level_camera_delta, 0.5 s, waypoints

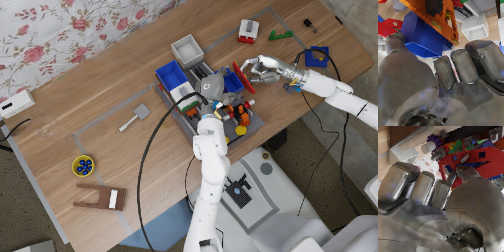R 191 1006 431, -86 32 -39, 41 -2 -91, 5, tips -54 -154 231, -53 -165 232, -29 -143 139, -8 -143 134, 11 -149 126. L 142 967 380, 43 86 26, -52 0 85, 62, tips -72 132 222, -73 209 223, -33 153 124, -12 156 120, 8 161 112. Camera 1205, 0 97 24, 100 0 0

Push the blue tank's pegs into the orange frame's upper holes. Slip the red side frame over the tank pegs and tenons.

R502507486498498507495t500501500i500500500 L501505498499500500457t500500500m500500500
